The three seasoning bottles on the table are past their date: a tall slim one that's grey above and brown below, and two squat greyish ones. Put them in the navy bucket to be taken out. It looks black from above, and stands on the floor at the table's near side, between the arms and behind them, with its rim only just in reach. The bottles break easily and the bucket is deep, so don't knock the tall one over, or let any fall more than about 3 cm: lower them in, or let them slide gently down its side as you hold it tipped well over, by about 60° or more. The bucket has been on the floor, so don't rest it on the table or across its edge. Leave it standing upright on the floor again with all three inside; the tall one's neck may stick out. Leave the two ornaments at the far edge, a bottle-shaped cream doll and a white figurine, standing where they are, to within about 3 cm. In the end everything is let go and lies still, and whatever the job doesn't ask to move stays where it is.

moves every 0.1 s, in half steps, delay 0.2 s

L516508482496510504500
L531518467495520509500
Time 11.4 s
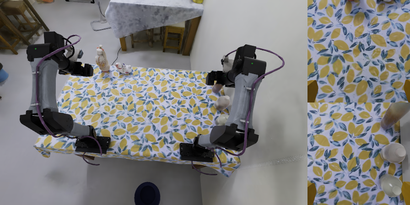C559 R589634361505589546599500489093 L410637378506588547599499490093

L545524447491532513500
L552520433494540517500
L549516425496542518500
L547522419494544519500
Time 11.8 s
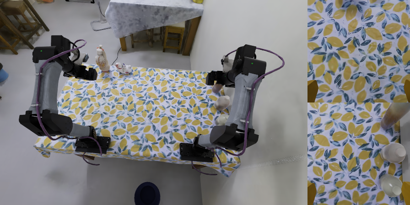C559 R589634361505589546599500489093 L416641374509590542598500479093

L545526419492544519500
L543530420490544519500
L539530420492546519500
L536532418492546519500
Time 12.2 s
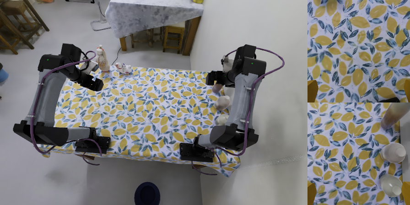C559 R589634361505589546599500489093 L426645364512592537590506457093

L532532419492546517500
L533532421492546517500
L529534421491546515495
L529536421491548515500
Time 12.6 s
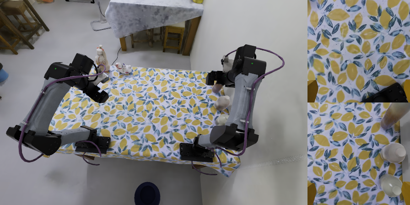C559 R589634361505589546599500489093 L434651353515594530575509435093

L525536421493548513500
L525534421493548513500
L523536423493548513500
L521536424493548513500
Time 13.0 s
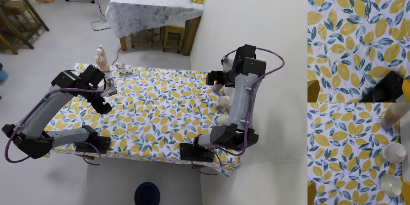C559 R589634361505589546599500489093 L442657342517596521554509416089

L517536426495546511500
L515534428495544509500
L518534432497544506500
L520534434497544506500
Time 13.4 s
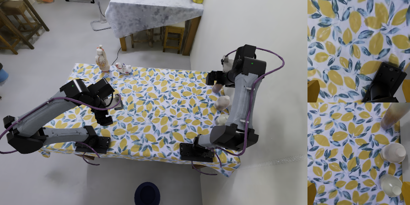C559 R589634361505589546599500489093 L448663329517598511525507404089

L524534435498544504500
L528534437498544502500
L528536437498542500500
L530538435498544502500
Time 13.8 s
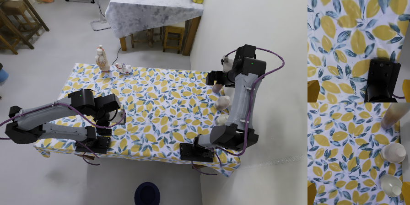C559 R589634362505589546599500489093 L452670317514599504497505400089

L532538433498544502495
L532540431498544502495
L530540431498542500500
L528542431498542500500
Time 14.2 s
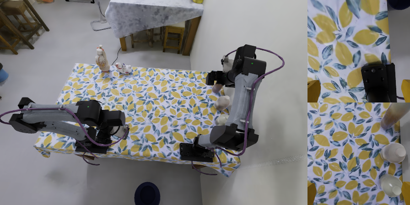C559 R589634362505589546599500489093 L457677305511599500466503406085

L527542429498542498500
L527544429498542500500
L525548427498542500500
L523550427498544500500
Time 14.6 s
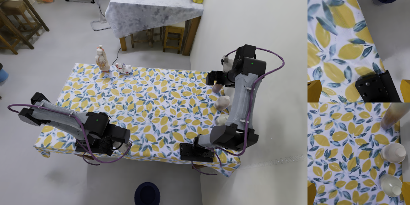C559 R589634362505589546599500489093 L460683295509600498447503415084

L521552428498546500500
L521554430498546500500
L522556432498546500500
L520560434498546500500
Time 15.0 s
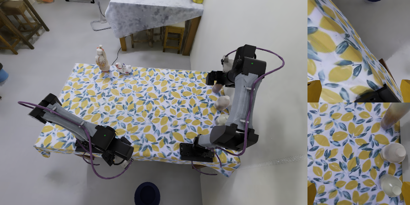C559 R589634362505589546599500489093 L463692284507600497429502429084

L518562434498544500495
L516566436498544500495
L514568440498544500500
L515570442498544500500
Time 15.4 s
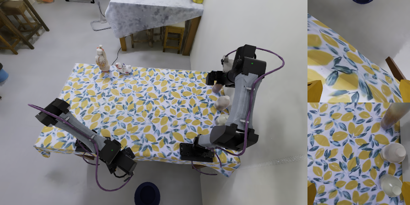C559 R589634362505589546599500489093 L466702275504600497416502446081

L513572447500544500500
L513576449500544500500
L511576451500542498500
L514578454500542498500
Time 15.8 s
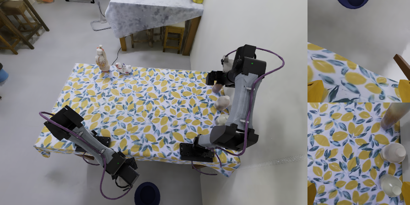C559 R589634362505589546599500489093 L468713267503600498407502464080

L514578456500542498500
L514580460500540498500
R505510493496492496500 L516578460498540496500
R513520485489486493500 L520576458497540494500
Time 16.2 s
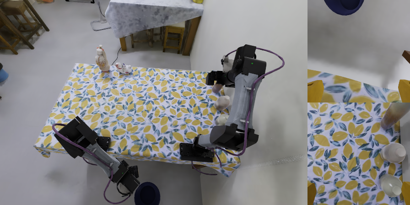C559 R589634362505589546599500489093 L469727261501600499402501483080

R521538472483474488500 L522576456497540494500
R530550461474464484500 L524576456497540494500
R532558453470456485500 L522578460497538494495
R529556449470450485500 L521580464497538492495
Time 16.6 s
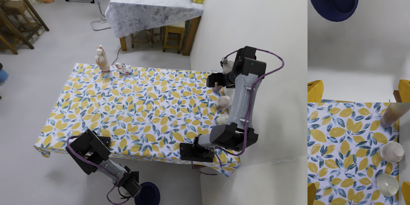C559 R591638360506590542600496495093 L470741257500600500400500500080

R527560445466446485500 L519582466497538492500
R525562443465444487500 L517582468497538492500
R527560443465444487500 L517582468497536492500
R529562441463444489500 L517582470497536492500
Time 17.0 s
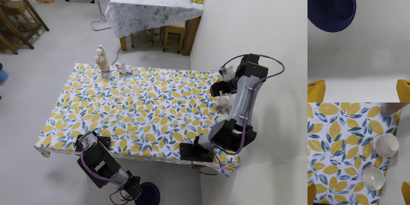C559 R597646354506594532598488516093 L471754254501600500401501516076

R530562439461444490500 L515584470497536492500
R530562439461444490500 L513586473497536492500
R532560439463444491500 L510586475497536492500
R535558440463444491500 L510588477497536492500
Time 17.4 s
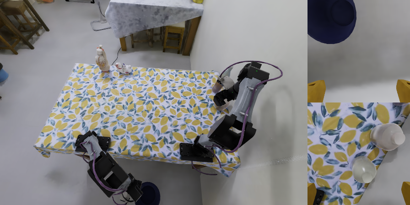C559 R603655348507598520590486541093 L472768250503600498405503531076

R537560442465444493500 L508588479499534492500
R537560446465444493500 L508588479499534492500
R540566452467446495500 L504588482499532494500
R540568456467446495500 L502588484499530494500
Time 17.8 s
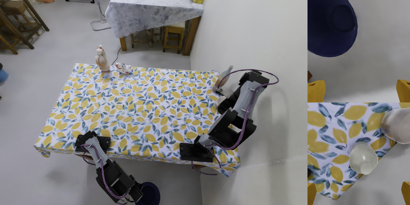C559 R608664339507600506577491563093 L473782247505600495411507545076

R529548469476460496500 L501560490500522496500
R523548484484474498500 L497556492502518496495
R520546498490484499500 L499552492502516496495
R516554498490490503500 L499558490502516496500
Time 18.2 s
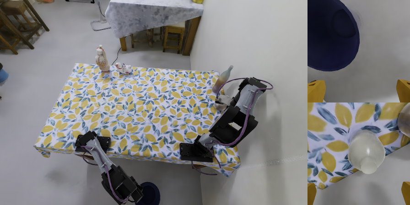C559 R613673335510599496562497579093 L474794245507600494416509554075

R512540497492494503500 L492544501504512500500
R510532497494496501500 L490538503504510500500
R508528497 L492534503504508500500
R506530495494498503500 L492536501504508500500
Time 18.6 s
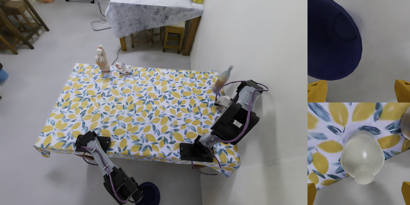C559 R616680336511599495558498582093 L475801243508599492419512558071

R503530494492498505500 L490534505504508502500
R501526492492498505500 L491530507504508502500
R501526490492500505500 L490530505504508502500
R499526490492500505500 L490530505504506500500
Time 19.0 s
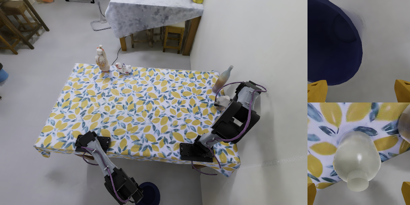C559 R617683338512599496557497582093 L475804243509599491420512559071

R499526490492500505500 L491530507504506500500
R497520488492500505500 L489524507504506502500
R497514486492500505500 L489516507504506502500
R495510484492500505500 L490512505504506502500
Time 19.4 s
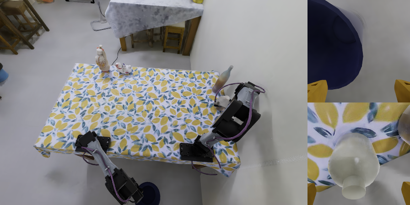C559 R618685339512599496557497582093 L475807242509599491421513560071

R495510484492500505500 L491512507504504502500
R492510483490500505500 L491512507504504502500
R492510483490500505500 L491512507504504502500
R492510483491500507500 L491512507506504501500
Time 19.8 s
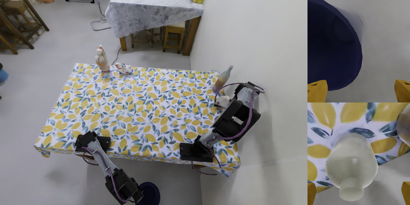C559 R618686339512599496557496582093 L475808242509599491421513560071

R492510483491500507500 L491512507506504501500
R492510483491500507500 L491512507506504501500
R492508483490500505500 L489512509504504502500
R492508483492500505500 L487512509504504502500
R492508483492500505500 L489510509504504502500
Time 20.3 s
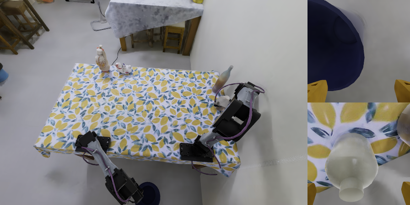C559 R618686339512599496557496582093 L475808242510599490421513560071

R490506483492500505500 L491508509504504502500
R493506485492498505500 L489508509504504502500
R493506485492498505500 L491508509504504502500
R493506485492500505500 L491508509
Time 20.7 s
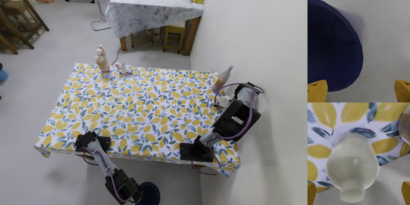C559 R618686339512599495558497582093 L475808242509599491422513561071

R493506485492500505500 L491508509504502502500
R493506485492500505500 L491508509
R493506485492500505500 L491508509
R493506485492500505500 L491508511
R493504485492500505500 L491508511
R493504485492500505500 L491508509
R491504487494498505500 L493508507
R491504487494498505500 L493506507
R491504487494498505500 L493506507
R493502489494500505500 L494506505
R493500491494500505500 L494506505
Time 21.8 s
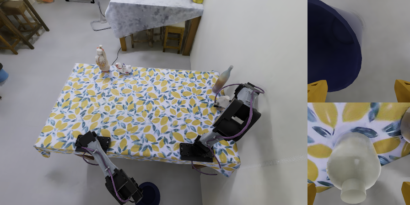C559 R618687338512599495557498582093 L475808242509599491422513561071

R491502489494500505500 L495506507
R491500491 L494506505
R491500491 L494506505
R491500491 L494506505
R493500487494500503490 L502524504
R493500485492500503490 L508542501504502502500
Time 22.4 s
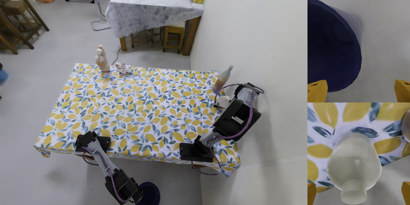C559 R618687338512599494557498582093 L474808242509599491422513561071

R492502483490500503488 L512564499504502502490
R492502481490500503493 L509574505509500505490
R490502481488500505489 L501578512509500507488
R490504479488500505492 L496580518511500509493
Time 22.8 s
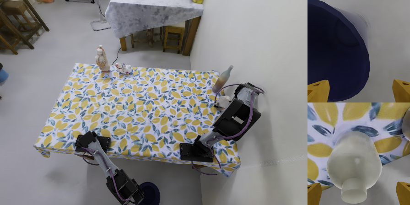C559 R619687338512599493557498582079 L477815239511599489423516561064

R490504477488500505489 L490578523511500509490
R490502477488500505493 L488576523511500509493
R488502477486500505489 L488562525509500507492
R488504475486500505492 L488550523509500507495
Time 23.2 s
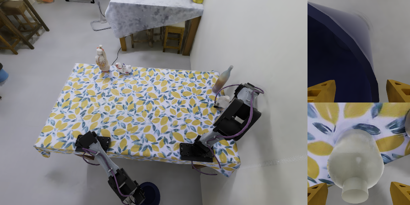C559 R619687337513599492557500582065 L479828237511599489423516562051

R488502477488500505489 L490528523509500507479
R488500481490500505493 L494512519507500505481
R486502481491500507500 L496502516507500505490
R486502483491500507500 L495502515507500505500
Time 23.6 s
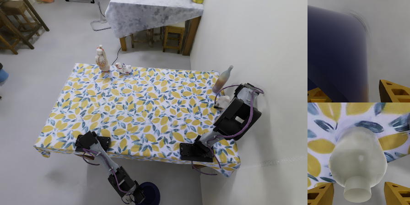C559 R619688336513599489558501582051 L478836238510599490423514562032

R486502483491500507500 L495502515507500505500
R486500483493500507500 L497502514506500503500
R487500485492500505460 L497502514504500504474
R489498485492500505460 L495502515504500504474
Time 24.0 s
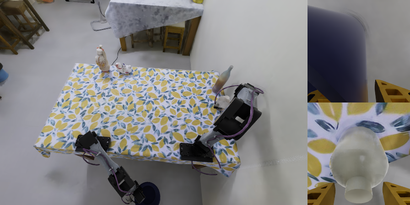C559 R619688336513599489558502582050 L478836239510599491423514562027

R489498485492500505471 L499502510504500504488
R487500485492500505474 L506496503500498500490
R487500485492500505474 L508496499500498500491
R489500485492500505474 L508496499500498500491
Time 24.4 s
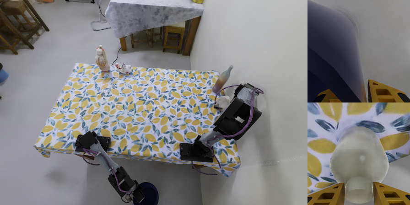C559 R619688336513599489558502582028 L476837241509599494423511563011

R493480487494500503490 L514472495
R497462490496500500490 L517448490
R487442493498498500490 L526424479498496500491
R482424498500498500490 L552400451491496495491
R464424503504496502490 L584386416483496488491
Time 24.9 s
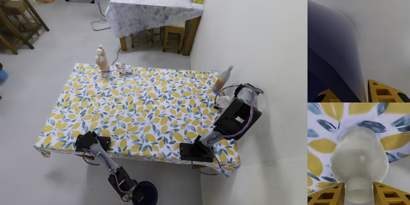C559 R619687335512599488558503582028 L473836245505600497423506563011

R466438499 L597400402478496482491
R468452497 L590422411478496482491
R456448498506500503490 L579424422481494486491
R440446500509498505490 L566416435485494489491
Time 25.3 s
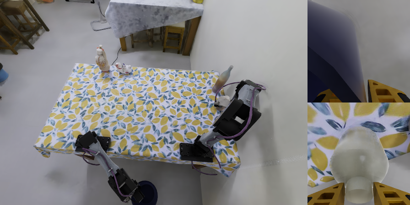C559 R617682335511598487556505583028 L475827242505600498423505563011

R422442501509498507490 L568398433485492491491
R413446496509498511490 L577382422481492490491
R433456492507502509490 L575398425481492488491
R432462486505502512490 L577396420479492488491
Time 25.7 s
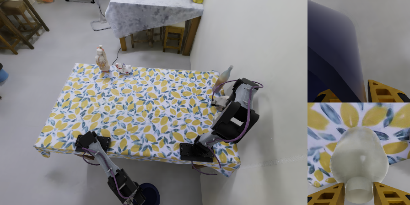C559 R610679336510599488553505585028 L478820239506600496423507563011

R426468485505502514490 L569392427479490490491
R410468484505500516490 L564382432479490492491
R402472481504498520490 L562372430477488494491
R399476477502500522490 L565366424473488493491
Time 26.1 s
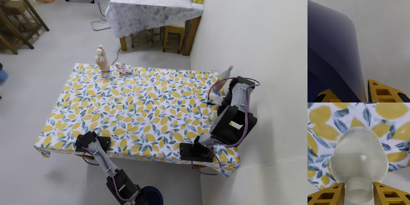C559 R602676336507599490551506586028 L483811233509599493422512561011

R425480477500502518490 L560390430475490494491
R425482475500502520490 L556390434475488494491
R419482476500502520490 L550386439476488496491
R405482473500500524490 L545374444476486498491
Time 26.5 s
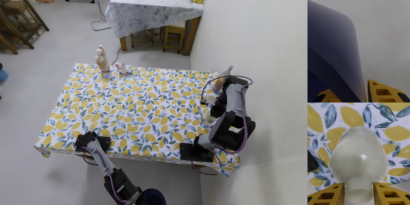C559 R592675336501600491547508588028 L487799228511599488420516558011

R399482471498500526490 L548360437472486499491
R425482473498504522490 L550382437474488496491
R425482471496504522490 L548378437472488497491
R421484469496502524490 L541376444472488499491
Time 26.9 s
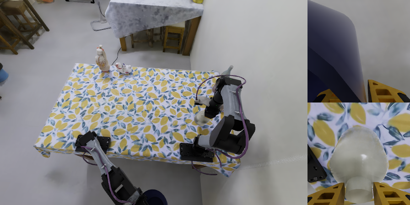C559 R581675335494599491543511590028 L488789226510598485417516554011

R406484465494498527490 L531366451472486503491
R400482461493500531490 L531354447470484503491
R402480459491500531490 L533348443468484503491
R402480459489502531490 L529346443466482503491
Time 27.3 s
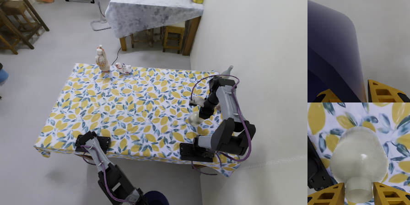C559 R572675334488599490539514591028 L488778223508598481415517549011

R403480455487500531490 L521350450466482505491
R403480453485502532490 L514354456467482507491
R405478451483502534490 L509356463467482511491
R405476449481502534490 L505356463467482513491
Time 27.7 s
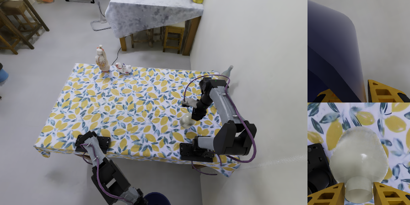C559 R561676332480597485533521592028 L489763220507596474411518541011

R407474449481500534490 L499354466467480515491
R405474449479500534490 L495352466465480515491
R407474451477500534490 L489352471465480517491
R407474453477500534490 L485356473466480519491
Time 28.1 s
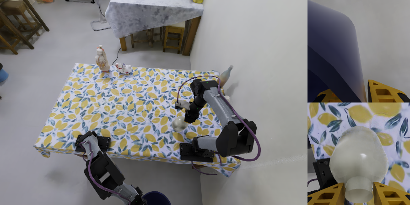C559 R549676327472593478526530592028 L486750219502595468406513532011

R405474455475500535490 L480358476466480523491
R403476457473500535490 L476362480468480525491
R404476459471500535490 L468362483468480527491
R406474459471500535490 L464364485469478529491
